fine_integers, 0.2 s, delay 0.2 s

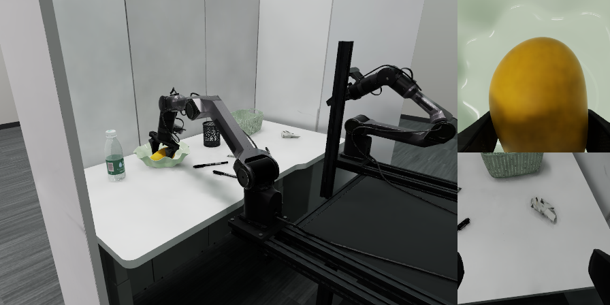R 103 -330 236, 84 -11 -54, -11 -99 3, 99. L 546 221 30, 21 10 -97, -96 -15 -22, 65. Camera -427 862 490, 64 -68 -36, -73 -69 0
10252,-32960,23623,26828,-1227,14687,9920,54584,22078,3033,-22359,18933,-1425,6459

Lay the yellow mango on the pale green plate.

10257,-32968,23633,26822,-1226,14689,9920,54817,22062,3127,-22372,18868,-1652,2340
